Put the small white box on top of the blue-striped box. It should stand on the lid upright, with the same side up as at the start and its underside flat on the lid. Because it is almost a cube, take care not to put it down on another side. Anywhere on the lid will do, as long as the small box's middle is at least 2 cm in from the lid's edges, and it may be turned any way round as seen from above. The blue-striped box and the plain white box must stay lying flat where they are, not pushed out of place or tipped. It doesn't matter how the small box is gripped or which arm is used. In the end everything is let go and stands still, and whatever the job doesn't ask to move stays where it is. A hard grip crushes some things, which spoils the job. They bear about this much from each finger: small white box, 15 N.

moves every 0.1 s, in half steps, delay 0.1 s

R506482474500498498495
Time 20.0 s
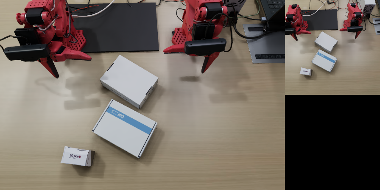C569 R444620306502591459401507511116 L536620311505592460600495500116

R509464446498496498495
R513460432494496498489
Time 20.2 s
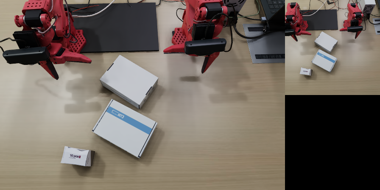C569 R444618303502592461401507510113 L536620311505592460600495500116

R513466432496500498492
R513468434496500498495
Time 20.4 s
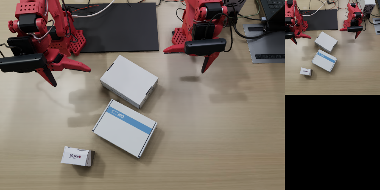C569 R446614296503592461401507508107 L536620311505592460600495500116

R507478456
R507484454496500498492
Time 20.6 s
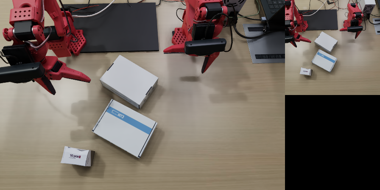C569 R447612291504592461401508508104 L536620311505592460600495500116

R511484438498500498492
R513480428494500498495
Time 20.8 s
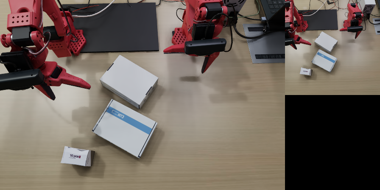C569 R448611286504592462401508508100 L536620311505592460600495500116

R507484452494502498500
R507488452494502498492
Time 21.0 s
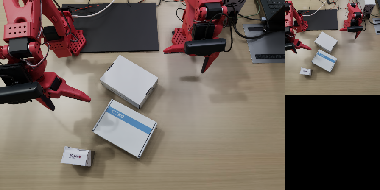C569 R449609280505592461401509508097 L536620311505592460600495500116

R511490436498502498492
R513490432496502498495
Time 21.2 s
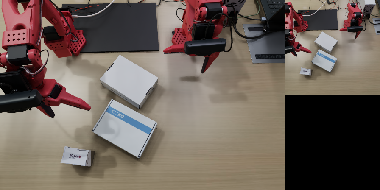C569 R451609274505592460401509508092 L536620311505592460600495500116

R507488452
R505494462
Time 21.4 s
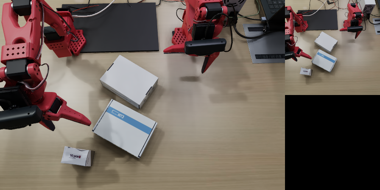C569 R452608267505591459401510509090 L536620311505592460600495500116

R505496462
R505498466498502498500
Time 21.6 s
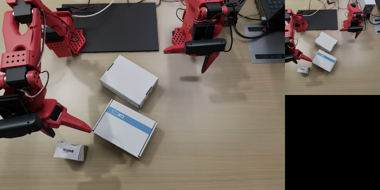C569 R453608264506591459401510509090 L536620311505592460600495500116

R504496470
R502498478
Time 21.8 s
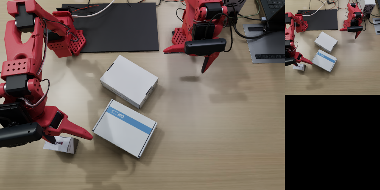C569 R454608260506591459401510509090 L536620311505592460600495500116

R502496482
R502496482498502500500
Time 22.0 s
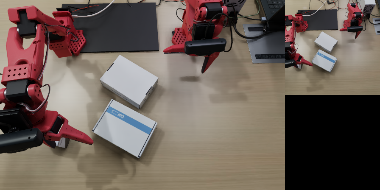C569 R454608259506591459401510509090 L536620311505592460600495500116

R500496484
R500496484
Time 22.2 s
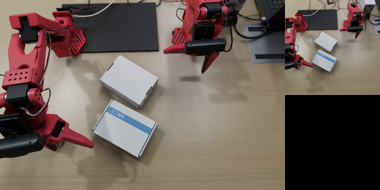C569 R454608257506591459401510510090 L536620311505592460600495500116

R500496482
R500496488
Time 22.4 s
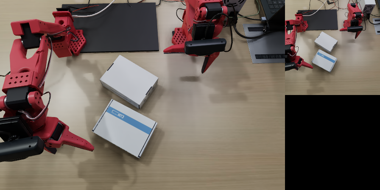C569 R455609256505591459401510510090 L536620311505592460600495500116

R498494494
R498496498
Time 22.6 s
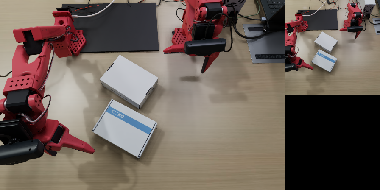C569 R455608255506591459401510510090 L536620311505592460600495500116

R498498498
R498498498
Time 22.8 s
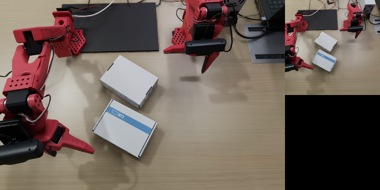C569 R455608255506591459401510510090 L536620311505592460600495500116

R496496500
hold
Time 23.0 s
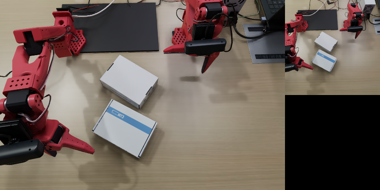C569 R455608254506591458401511509090 L536620311505592460600495500116

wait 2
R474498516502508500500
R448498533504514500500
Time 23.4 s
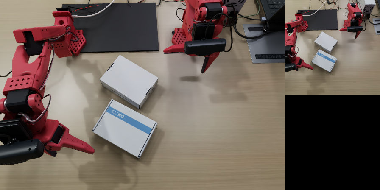C569 R455608255506591458401511510090 L536620311505592460600495500116

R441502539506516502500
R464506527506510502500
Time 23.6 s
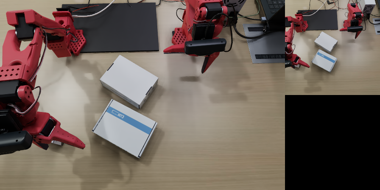C569 R449607259503591460402510516090 L536620311505592460600495500116

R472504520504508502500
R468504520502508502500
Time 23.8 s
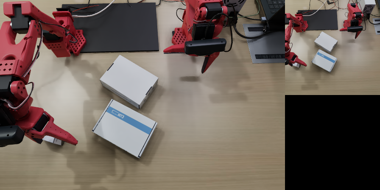C569 R446607261501592461403510520090 L536620311505592460600495500116

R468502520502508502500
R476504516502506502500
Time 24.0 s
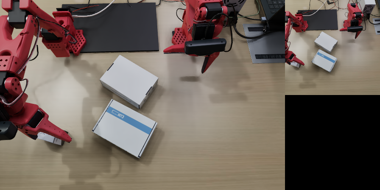C569 R442608263500592462403509524090 L536620311505592460600495500116

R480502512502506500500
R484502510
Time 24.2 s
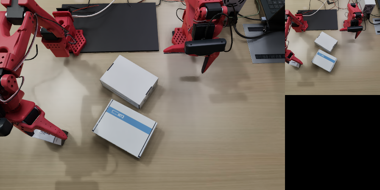C569 R440608265499593462404509526090 L536620311505592460600495500116

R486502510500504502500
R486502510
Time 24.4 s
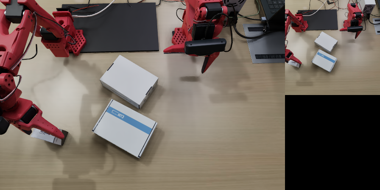C569 R439608266498593463404509528090 L536620311505592460600495500116

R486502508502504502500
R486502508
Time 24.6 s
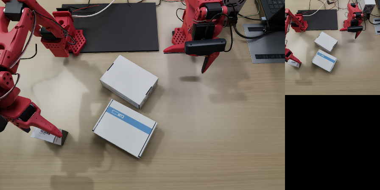C569 R438608267497593463405509529090 L536620311505592460600495500116

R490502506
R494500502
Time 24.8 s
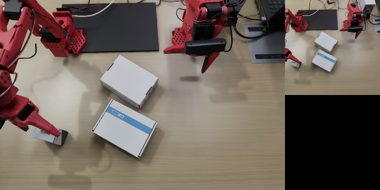C569 R436608267497593464405508530090 L536620311505592460600495500116

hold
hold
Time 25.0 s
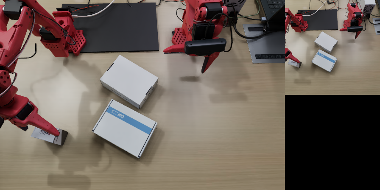C569 R436608267497593464405508530090 L536620311505592460600495500116

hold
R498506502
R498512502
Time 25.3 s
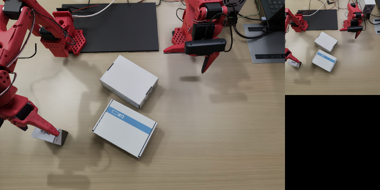C569 R436608267496593464405508530090 L536620311505592460600495500116

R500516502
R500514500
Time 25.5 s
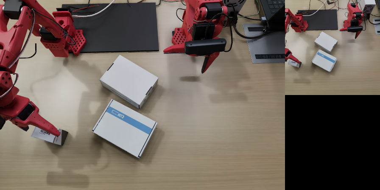C569 R436610268496593464405508530090 L536620311505592460600495500116

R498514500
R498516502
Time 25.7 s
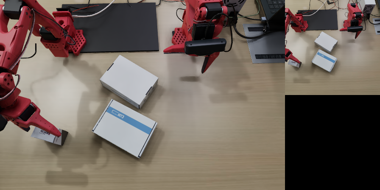C569 R436611267496593463405508530090 L536620311505592460600495500116

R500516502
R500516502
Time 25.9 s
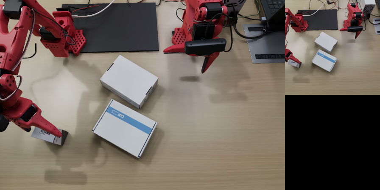C569 R436612267496593463405508530090 L536620311505592460600495500116

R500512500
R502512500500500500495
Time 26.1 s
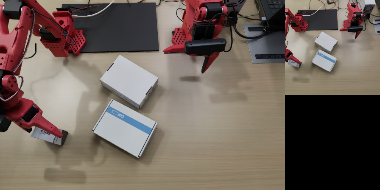C569 R436613267496593463405508530090 L536620311505592460600495500116

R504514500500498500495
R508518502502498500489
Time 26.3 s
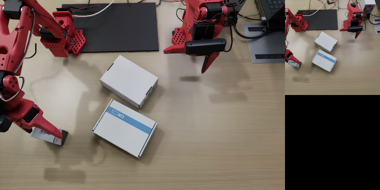C569 R436614267496592462405509530087 L536620311505592460600495500116

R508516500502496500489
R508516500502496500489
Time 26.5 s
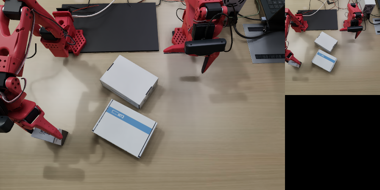C569 R436615267496592462405509530080 L536620311505592460600495500116

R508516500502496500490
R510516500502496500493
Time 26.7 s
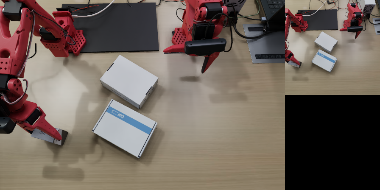C569 R436617267496592462405509529073 L536620311505592460600495500116

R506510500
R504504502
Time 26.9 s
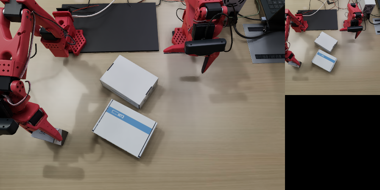C569 R437618267497592462405508529068 L536620311505592460600495500116

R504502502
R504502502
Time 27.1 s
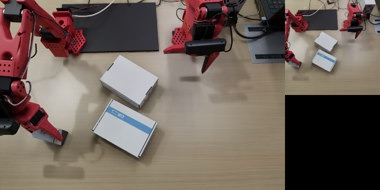C569 R437618267497593462405508529068 L536620311505592460600495500116

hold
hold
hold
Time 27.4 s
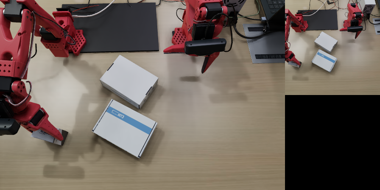C569 R437618267497593463404508528068 L536620311505592460600495500116

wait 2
R500500500500500500495
R500500500500500500495
R500500500500500500489
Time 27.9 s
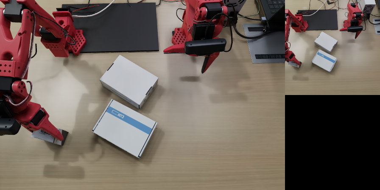C569 R437618267497593463404508528065 L536620311505592460600495500116

R500500500500500500489
R500500500500500500490
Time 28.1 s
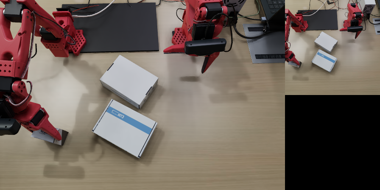C569 R437618267497593463404508528060 L536620311505592460600495500116

R500500500500500500493
R498500500500500500495
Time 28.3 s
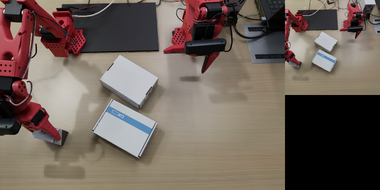C569 R437618267497593462404508528058 L536620311505592460600495500116

R498500500500500500495
R518464500500492500505
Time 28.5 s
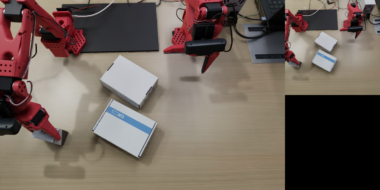C569 R437618267497593462404508528058 L536620311505592460600495500116

R538426501500484500500
R556430497496476500500
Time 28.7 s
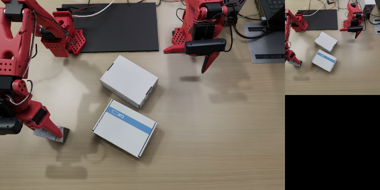C569 R440615268499594466403507525057 L536620311505592460600495500116

R560452497494474500500
R560468503498476500500
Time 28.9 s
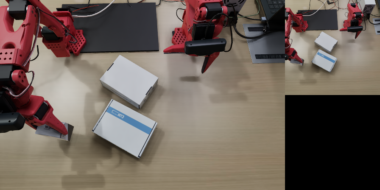C569 R446608268502593464402508516057 L536620311505592460600495500116

R562474503498474500500
R566482503498472500500
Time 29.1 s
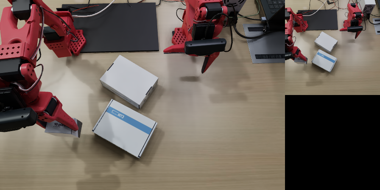C569 R453605268505593463400508506057 L536620311505592460600495500116

R560486503498476500500
R560490503498476500500
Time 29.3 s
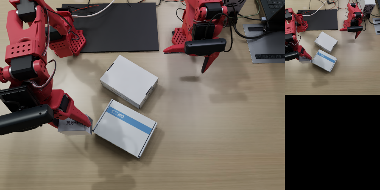C569 R460604269509593464400508496057 L536620311505592460600495500116

R566492503498474500500
R562494503498476500500
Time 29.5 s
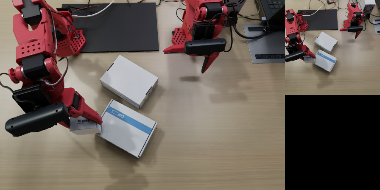C569 R466603269512593465401508487057 L536620311505592460600495500116

R534494499498488500500
R528498502498490500500
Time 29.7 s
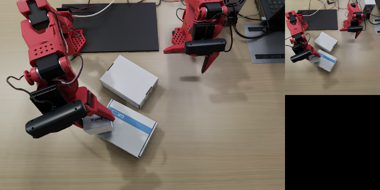C569 R472603270515593466402508480057 L536620311505592460600495500116

R532500502498488500500
R534500501500488500500
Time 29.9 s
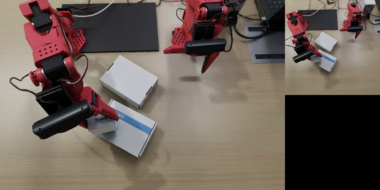C569 R475604270516593466403508476057 L536620311505592460600495500116

R526500502500492500500
R522498502498492498500
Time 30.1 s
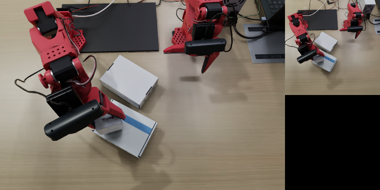C569 R478604270517593467404508472057 L536620311505592460600495500116

R518498502498494500500
R516498500498494500500
